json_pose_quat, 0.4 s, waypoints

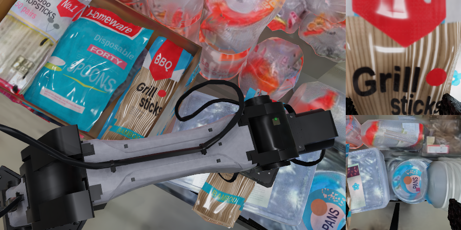R 273 -278 423, 47 0 -88, -3 -100 -2, 94. L 269 -83 215, -1 -6 -100, 3 -100 6, 71. Camera 153 -3 899, 19 10 -98, 47 -88 0
{"right": {"position": [0.273, -0.278, 0.423], "rotation": [0.006, -0.969, 0.014, -0.245], "gripper": 0.094}, "left": {"position": [0.269, -0.083, 0.215], "rotation": [0.029, 0.999, 0.017, -0.004], "gripper": 0.071}}

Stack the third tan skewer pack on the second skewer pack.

{"left": {"position": [0.269, -0.074, 0.245], "rotation": [0.034, 0.999, 0.018, -0.005], "gripper": 0.088}}
